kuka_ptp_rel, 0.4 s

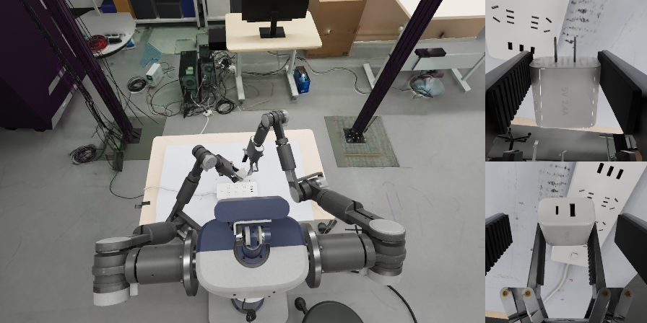R joints -43 109 82 -74 9 122 99, 497 -25 150, -6 24 -97, -97 -26 0, 73. L joints -114 -109 128 -103 -18 106 -157, 484 12 103, 13 -49 -86, 96 26 -1, 48. Camera -159 29 1236, 54 -3 -84, -6 -100 -1

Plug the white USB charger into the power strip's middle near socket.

R: PTP_REL {A1 0.04, A2 -2.77, A3 -5.63, A4 3.10, A5 6.32, A6 -3.83, A7 4.06}
R: GRIP(25.1)
L: GRIP(3.5)
